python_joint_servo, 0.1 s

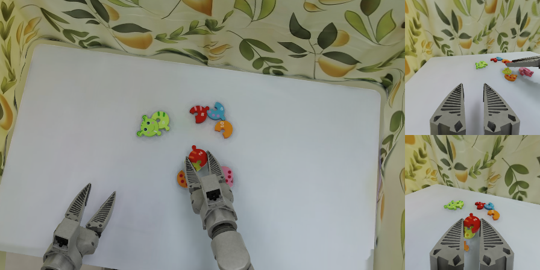R joints -91 -4 -21 -142 -8 -63 6, 492 -24 59, 78 32 -54, 38 -93 0, 48. L joints 132 14 -11 -156 -15 33 -4, 373 216 74, 85 -18 -49, -20 -98 0, 59. Camera 227 -64 1247, 27 3 -96, 11 -99 0
right.servo_j([-1.589, -0.072, -0.365, -2.481, -0.145, -1.105, 0.111])
right.gripper.move(0.048)
left.servo_j([2.296, 0.253, -0.198, -2.714, -0.264, 0.580, -0.062])
left.gripper.move(0.059)

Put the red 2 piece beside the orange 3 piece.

right.servo_j([-1.583, -0.081, -0.426, -2.472, -0.153, -1.103, 0.103])
right.gripper.move(0.029)
left.gripper.move(0.061)
